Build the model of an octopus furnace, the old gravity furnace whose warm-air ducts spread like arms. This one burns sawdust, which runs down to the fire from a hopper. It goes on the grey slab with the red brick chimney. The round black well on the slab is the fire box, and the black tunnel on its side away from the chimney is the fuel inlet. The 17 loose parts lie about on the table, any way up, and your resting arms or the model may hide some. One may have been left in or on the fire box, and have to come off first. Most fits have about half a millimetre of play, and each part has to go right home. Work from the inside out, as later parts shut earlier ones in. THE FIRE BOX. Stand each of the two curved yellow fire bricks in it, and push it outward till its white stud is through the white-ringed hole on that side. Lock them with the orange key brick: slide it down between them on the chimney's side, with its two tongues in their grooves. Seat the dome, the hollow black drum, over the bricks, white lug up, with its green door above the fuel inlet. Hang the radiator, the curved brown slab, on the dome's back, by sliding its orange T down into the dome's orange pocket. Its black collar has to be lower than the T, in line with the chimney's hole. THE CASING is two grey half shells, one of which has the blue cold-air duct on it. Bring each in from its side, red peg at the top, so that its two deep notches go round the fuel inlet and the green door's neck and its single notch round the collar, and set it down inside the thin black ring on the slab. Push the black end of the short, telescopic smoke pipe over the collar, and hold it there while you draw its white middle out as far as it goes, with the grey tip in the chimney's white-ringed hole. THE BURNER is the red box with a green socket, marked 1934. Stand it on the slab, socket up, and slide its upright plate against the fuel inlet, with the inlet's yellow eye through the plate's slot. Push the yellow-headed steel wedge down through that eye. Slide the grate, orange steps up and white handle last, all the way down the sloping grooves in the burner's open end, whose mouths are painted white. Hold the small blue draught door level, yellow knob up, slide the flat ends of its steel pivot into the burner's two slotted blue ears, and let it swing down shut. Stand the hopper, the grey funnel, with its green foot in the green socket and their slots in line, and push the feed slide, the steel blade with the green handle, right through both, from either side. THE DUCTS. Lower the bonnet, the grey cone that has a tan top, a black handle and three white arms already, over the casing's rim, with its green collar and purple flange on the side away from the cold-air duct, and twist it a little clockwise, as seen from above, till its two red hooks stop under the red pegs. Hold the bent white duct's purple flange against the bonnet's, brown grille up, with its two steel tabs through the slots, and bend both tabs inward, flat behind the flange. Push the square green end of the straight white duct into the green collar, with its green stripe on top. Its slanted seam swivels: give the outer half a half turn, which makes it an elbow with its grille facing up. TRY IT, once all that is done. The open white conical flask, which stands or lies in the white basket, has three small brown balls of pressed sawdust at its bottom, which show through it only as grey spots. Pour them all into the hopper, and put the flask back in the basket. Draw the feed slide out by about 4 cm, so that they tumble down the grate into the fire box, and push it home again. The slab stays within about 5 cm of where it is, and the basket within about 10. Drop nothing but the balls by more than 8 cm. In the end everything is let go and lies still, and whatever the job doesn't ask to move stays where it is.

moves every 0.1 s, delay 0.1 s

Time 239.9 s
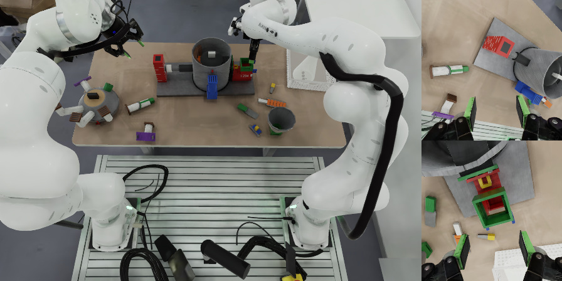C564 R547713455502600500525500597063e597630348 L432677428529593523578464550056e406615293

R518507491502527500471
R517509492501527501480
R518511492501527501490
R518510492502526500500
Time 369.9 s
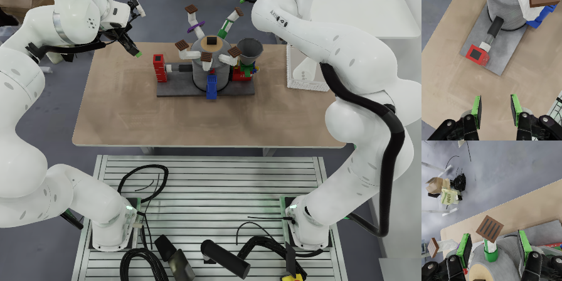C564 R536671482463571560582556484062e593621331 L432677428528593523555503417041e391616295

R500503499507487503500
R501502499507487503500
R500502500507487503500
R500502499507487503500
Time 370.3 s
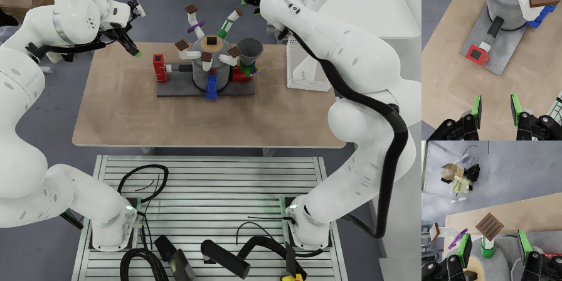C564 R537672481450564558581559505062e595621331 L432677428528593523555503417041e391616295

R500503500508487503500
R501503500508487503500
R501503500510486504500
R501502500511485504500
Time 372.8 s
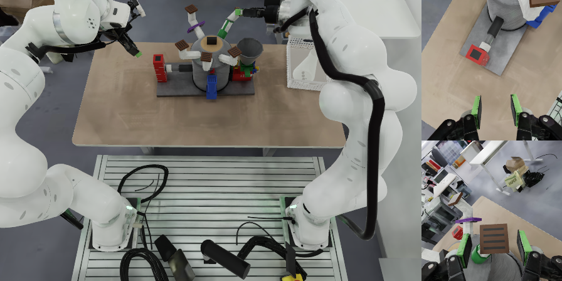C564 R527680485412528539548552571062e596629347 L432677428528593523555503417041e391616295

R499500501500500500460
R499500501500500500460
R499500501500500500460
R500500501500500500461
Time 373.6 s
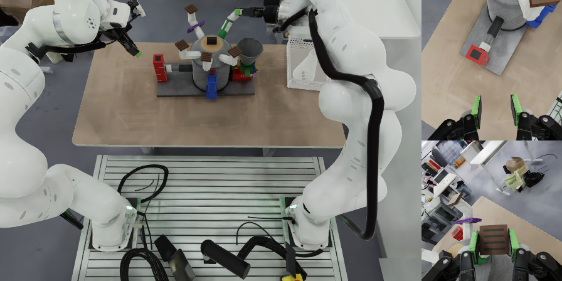C564 R527680486412528539548552570038e596629346 L432677428528593523555503417041e391616295

R499500498497508496490
R499500497496510495490
R499500497496511494490
R499500497496511494490
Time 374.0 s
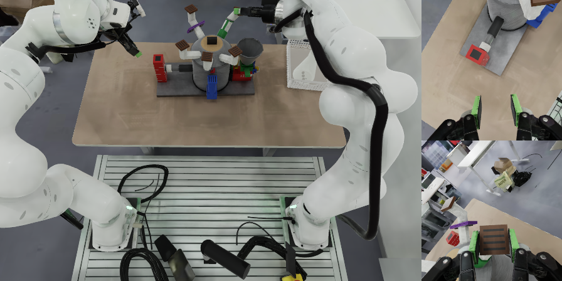C564 R527680486419534548559552562038e594627343 L432677428528593523555503417041e391616295

R499500497496511494490
R499500497495511495490
R499500497495511494490
R499500497496511494490
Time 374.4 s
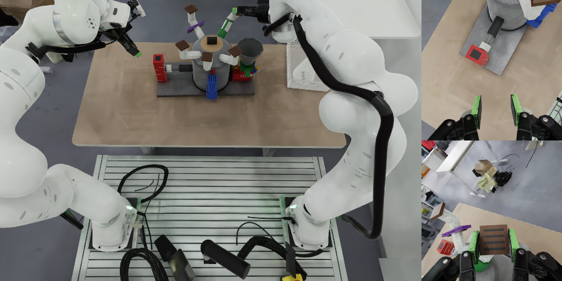C564 R526679485431543558572549549038e592625338 L432677428528593523555503417041e391616295

R499500497496510495490
R499500498496510495490
R499500498496509495490
R499500498496509496490
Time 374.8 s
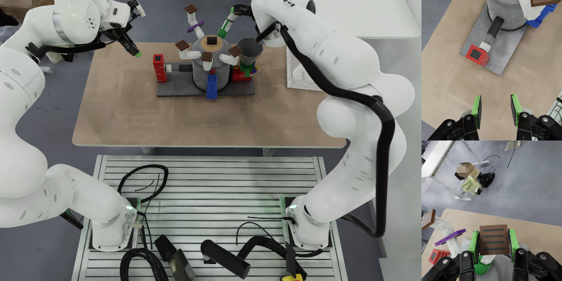C564 R525679485444551565582545535038e590624336 L432677428528593523555503417041e391616295

R500501498496507497490
R500500498497507497490
R500500498497507496490
R500500498497507496490
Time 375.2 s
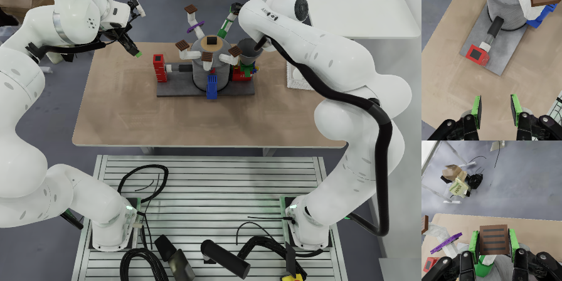C564 R525679485454556569587542525038e588624335 L432677428528593523555503417041e391616295

R500501498497506497490
R500501498497506497490
R500501499497507497490
R500501499497507496490
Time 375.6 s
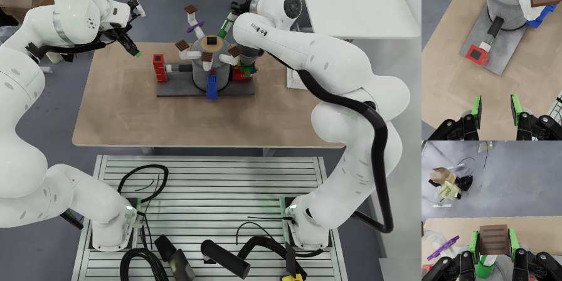C564 R525678485462560570591539515038e585624334 L432677428528593523555503417041e391616295

R499501499497507496490
R499501499497508496490
R499501499496509496490
R499500499496510495490
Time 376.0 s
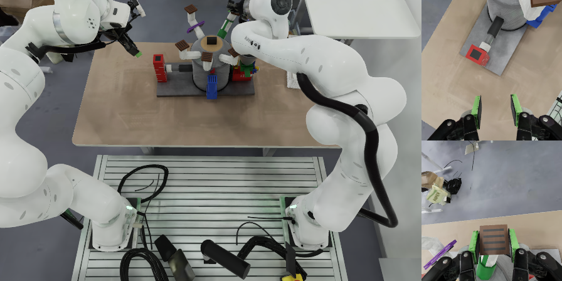C564 R524678484473564572594534504038e582625333 L432677428528593523555503417041e391616295

R499500499496510495490
R499500499496511494490
R499501500496512494490
R499501500495512494490
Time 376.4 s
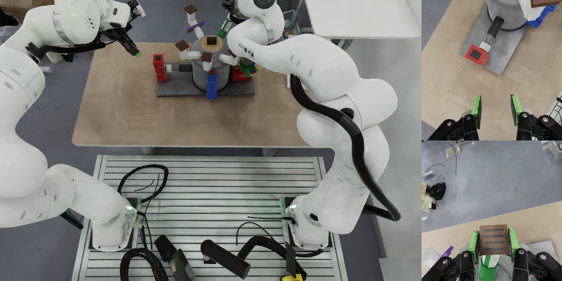C564 R523678484488569571596527489038e577626332 L432677428528593523555503417041e391616295

R499501500496512495490
R500501500496512495490
R499501500496512494490
R499501500495511494490
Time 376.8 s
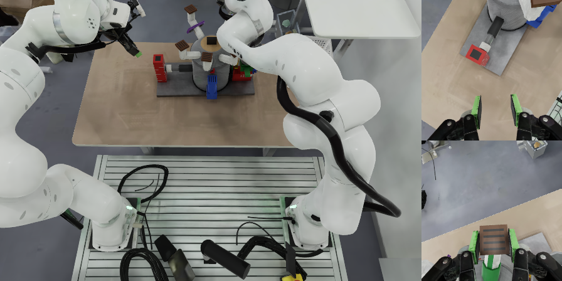C564 R523678484505573568594519473038e570630333 L432677428528593523555503417041e391616295

R499501500495511494490
R500501500495512495490
R500501500495512495490
R500501501495512494490
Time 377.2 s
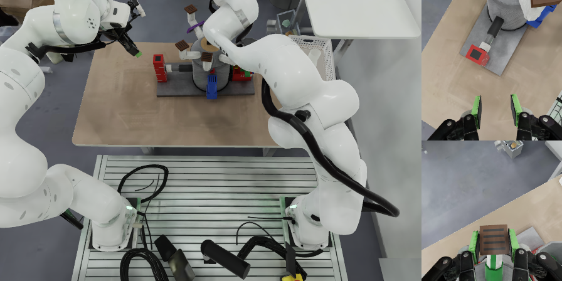C564 R522678485522576562590509457038e562638338 L432677428528593523555503417041e391616295

R500502501496511495490
R500502501496510495490
R500502501497507497490
R500502500497505498490
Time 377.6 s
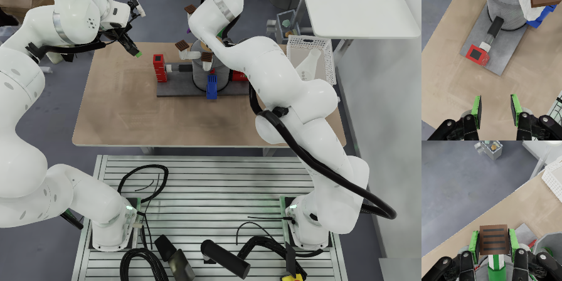C564 R521678485536576555583501445038e557648346 L432677428528593523555503417041e391616295

R501502499498503500490
R501502499
R501502499
R501502499
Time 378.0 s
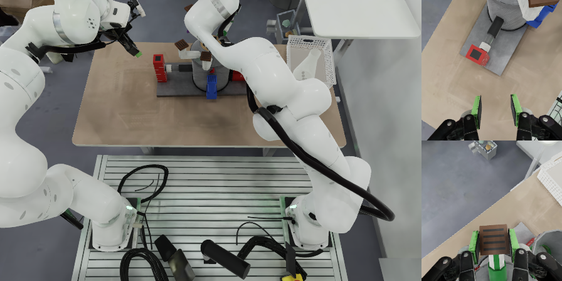C564 R521678485538576552582499442038e556653350 L432677428528593523555503417041e391616295

R501502499
R501502499
R501502499
R500502499
R500502499
R500502499500500500532
R501502499500500500532
R500502499500500500532
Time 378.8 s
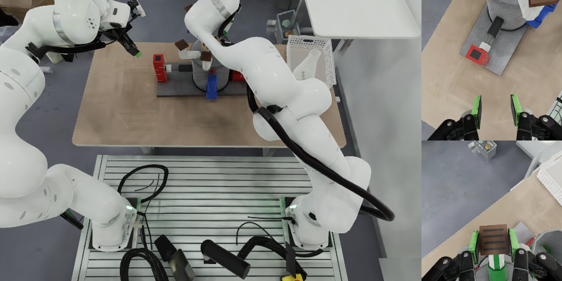C564 R521678485538577552581499442043e557653350 L432677428528593523555503417041e391616295

R500497501500500500523
R495493491500500500514
R487493482500500500505
R479491467499500500500
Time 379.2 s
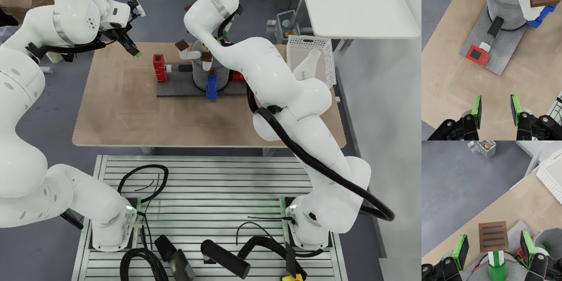C564 R520677483538577551581499442070e556652349 L432677428528593523555503417041e391616295

R480488460498502501500
R504491457491508507506
R526494457485512512506
R543498465483514516500
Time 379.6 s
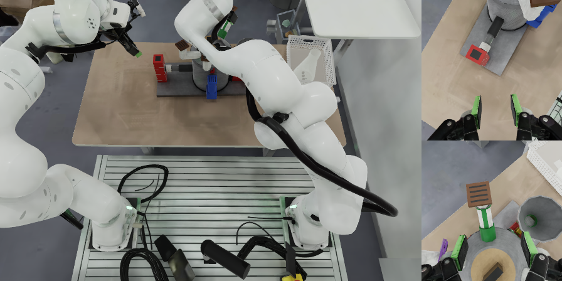C564 R517674466536583542577499436074e557644341 L432677428528593523555503417041e391616295

R543500469484513517500
R543505471485513517500
R544504474486514518500
R547506477487514519500
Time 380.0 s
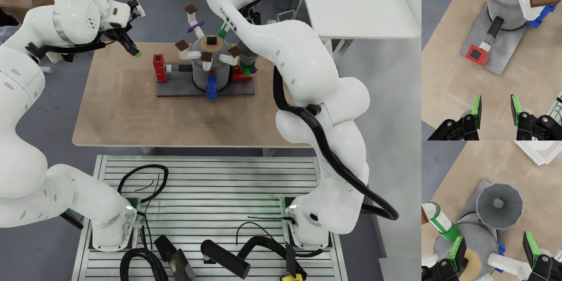C564 R536673454520597514562498421076e570633338 L432677428528593523555503417041e391616295

R547508480487513520500
R549511485489513521500
R550511487490513521500
R551514490492513521500
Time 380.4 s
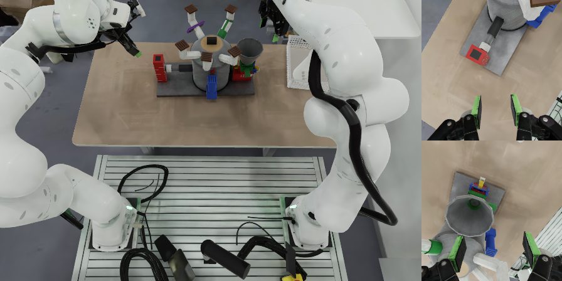C564 R557676446493600494545498410076e585625335 L432677428528593523555503417041e391616295

R552515492493514522500
R553514493494514523500
R553513493495514523500
R552515494497514523500
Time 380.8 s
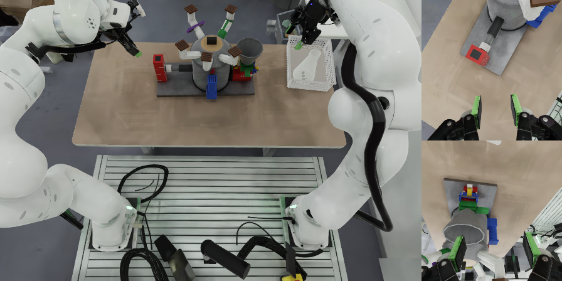C564 R580681443460591488525498403076e598622333 L432677428528593523555503417041e391616295

R551517497498514523500
R551521502499514523500
R550524508500514522500
R546531516502514522500
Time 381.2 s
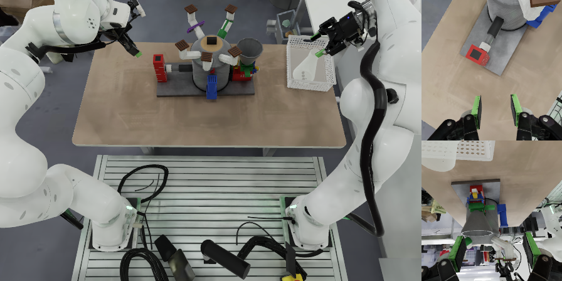C564 R602688443431572497503499400076e606623337 L432677428528593523555503417041e391616295

R544534520503515522500
R542535523503515521500
R539535524504515520500
R518527521504510514500
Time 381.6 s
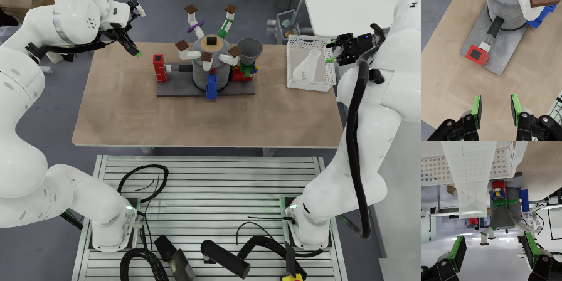C564 R621703451414547517481499402076e611632351 L432677428528593523555503417041e391616295

R500521517503506508500
R491508510
R498502504
R503499498
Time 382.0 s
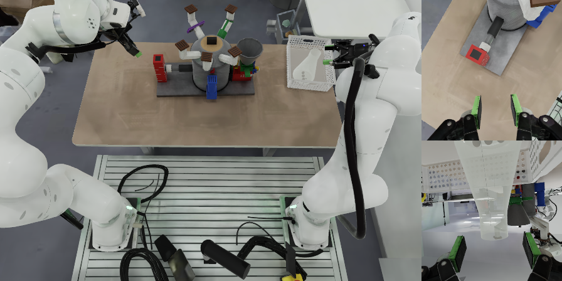C564 R622710457411538525473500404076e614637357 L432677428528593523555503417041e391616295

hold
hold
hold
hold
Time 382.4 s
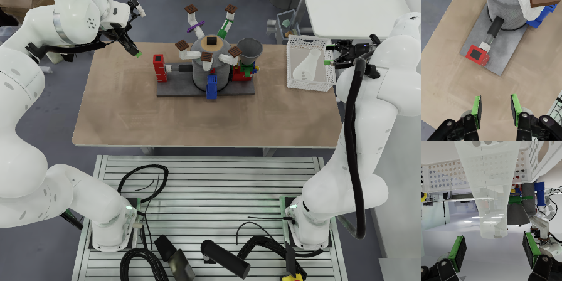C564 R623710457411537525473500404076e614637357 L432677428528593523555503417041e391616295

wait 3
R492503503
R483507505
R477509508
R479508508
R486505506
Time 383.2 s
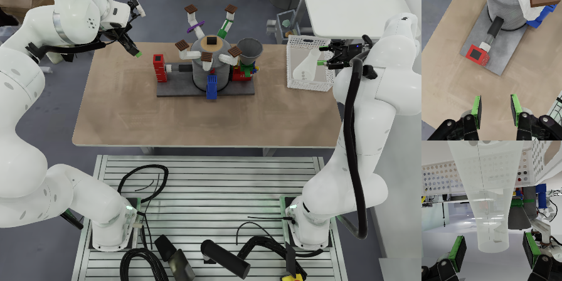C564 R616713459411538524474500404076e611637357 L432677428528593523555503417041e391616295

R489504504
R493503503
R496501502
R499500501500500500460
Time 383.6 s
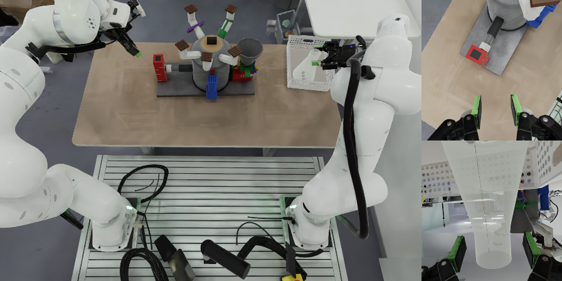C564 R612715460411538524473500404076e610636357 L432677428528593523555503417041e391616295

R500499501500500500460
R500500501500500500460
R500500501500500500460
R500500501500500500460
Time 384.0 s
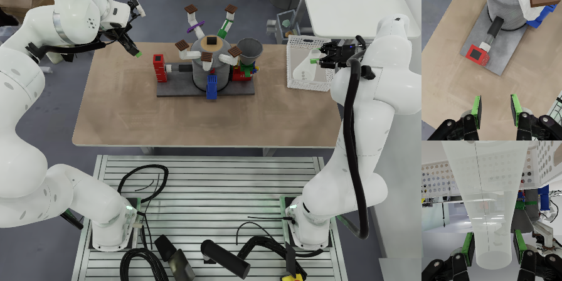C564 R612715460411538525473500404050e610636357 L432677428528593523555503417041e391616295

R500500501500500500460
R500500501500500500460
R500500500500500500460
hold
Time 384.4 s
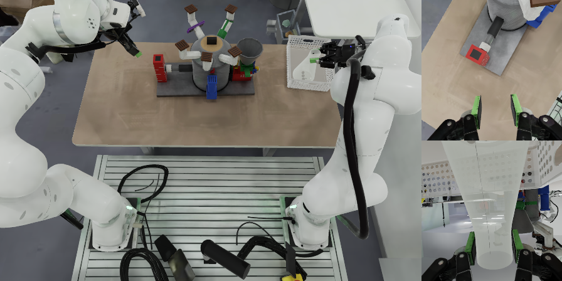C564 R611715460411538525473500404046e610636356 L432677428528593523555503417041e391616295

R500494500
R500487500
R500476500
R500470499
R498462499507498498490
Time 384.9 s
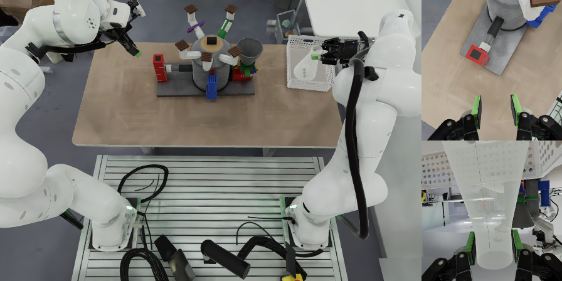C564 R612708460411538525473500404046e610634354 L432677428528593523555503417041e391616295

R497457499513497496490
R481463501519497494490
R466474503524497492490
R449486505525497491490
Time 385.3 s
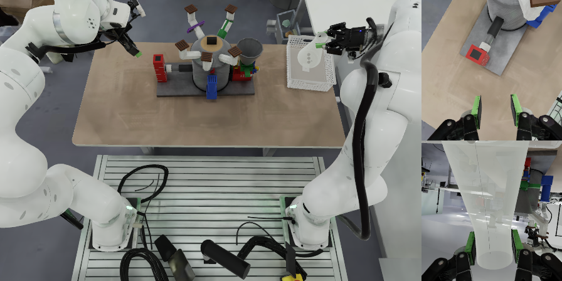C564 R607692461412537529479524405046e610627344 L432677428528593523555503417041e391616295

R447488506525498490490
R446488506525497490490
R446490505525497490490
R445490506524497489490
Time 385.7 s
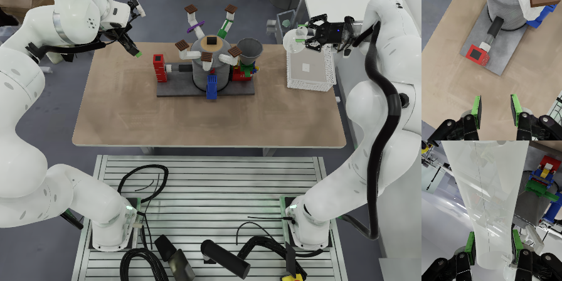C564 R585686463415537538490559420046e607620331 L432677428528593523555503417041e391616295

R446490506524498489490
R446489506524498488490
R446490507524498488490
R446490507523498487490
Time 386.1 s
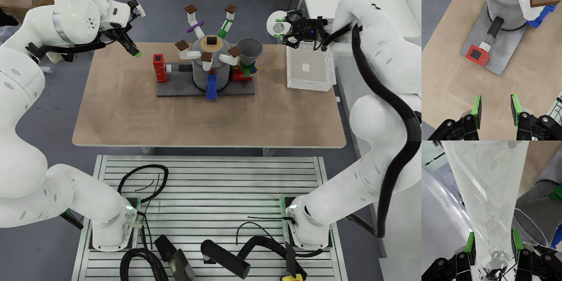C564 R562681465419535547506584447046e605618324 L432677428528593523555503417041e391616295

R446489507523498486490
R462497505517499490490
R476505504510500494490
R495507503505500498490
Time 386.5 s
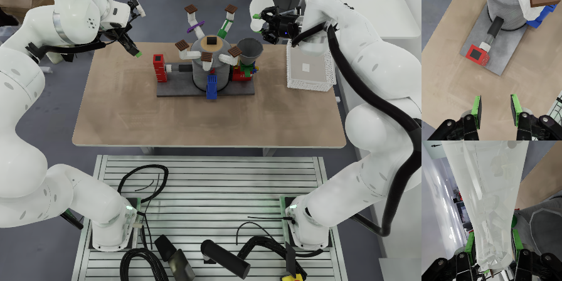C564 R542679467423534555522594473046e602618322 L432677428528593523555503417041e391616295

R498501501
R500498500
hold
hold
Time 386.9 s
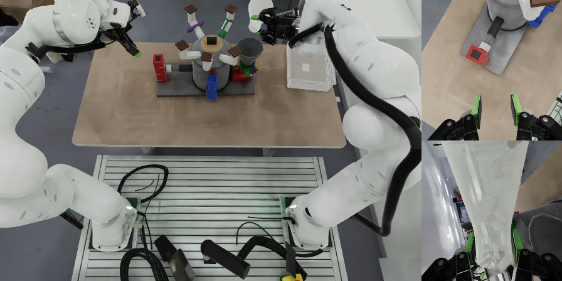C564 R541680468424533556523594475046e601618323 L432677428528593523555503417041e391616295

hold
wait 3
R499505498506498494490
R499510497513497489490
R498513496515498488490
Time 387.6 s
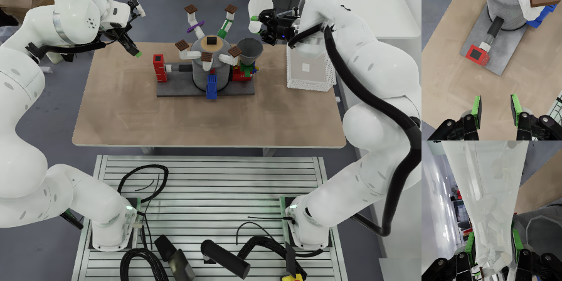C564 R541681467425533557528594482046e601618323 L432677428528593523555503417041e391616295

R498512496515499488490
R498510496515499488490
R498507496516499487490
R499506496516499487490
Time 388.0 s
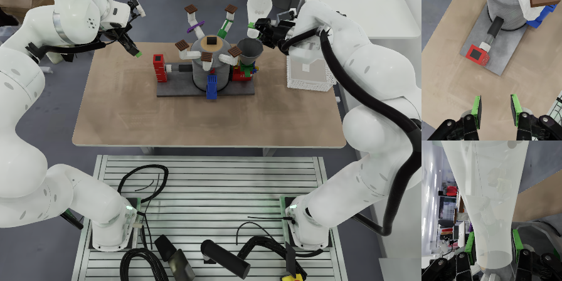C564 R540686466429533562545589505046e600618322 L432677428528593523555503417041e391616295

R499505496515499486490
R498504495516499486490
R497504495516499485490
R498505495516499484490
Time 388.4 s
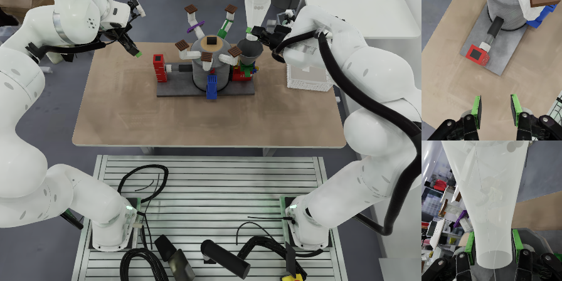C564 R540688464434531568562574526046e600617321 L432677428528593523555503417041e391616295

R498505496516500483490
R498502497512500488490
R499501497508500492490
R501500499504500496490
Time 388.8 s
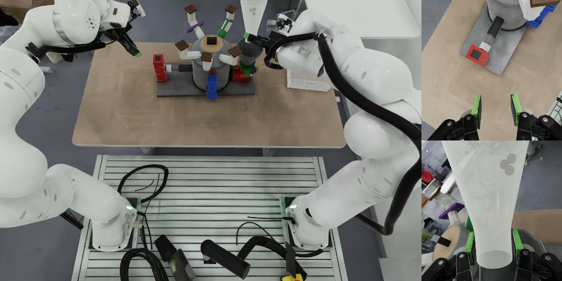C564 R539690463439529574574553540046e600617320 L432677428528593523555503417041e391616295

hold
hold
hold
hold
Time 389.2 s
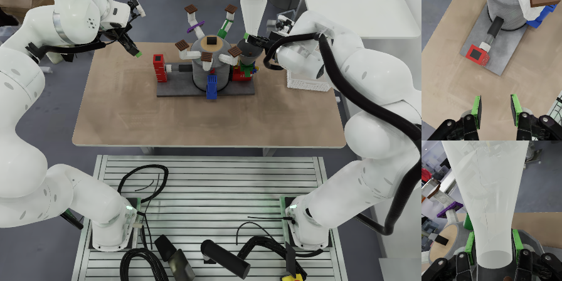C564 R539690463440529575576551541046e600617320 L432677428528593523555503417041e391616295

hold
hold
hold
hold
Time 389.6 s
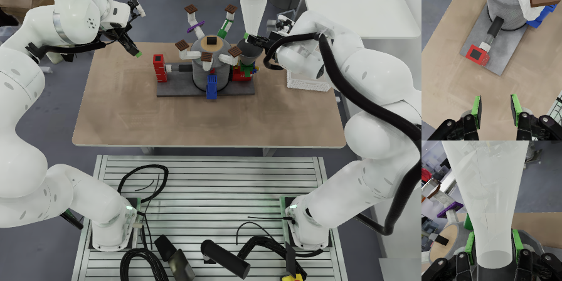C564 R539690463440529575576551541046e600617320 L432677428528593523555503417041e391616295

hold
hold
hold
hold
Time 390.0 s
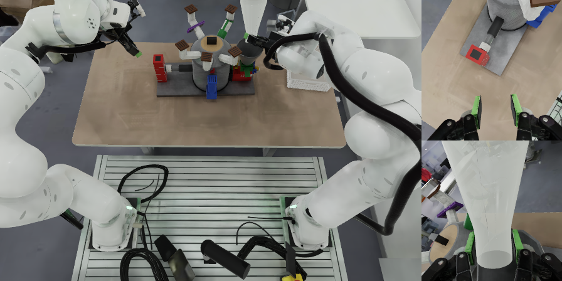C564 R539690463440529575576551541046e600617320 L432677428528593523555503417041e391616295

hold
hold
hold
hold
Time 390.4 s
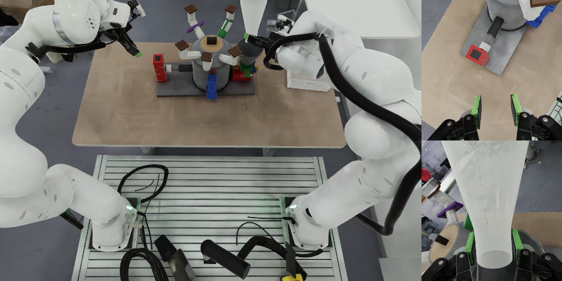C564 R539690463440529575576551541046e600617320 L432677428528593523555503417041e391616295

hold
R503492500498500502490
R506485499496500504490
R516489499491500509490 L502500485499495503509
R523500498487501514490 L505501469498490507509
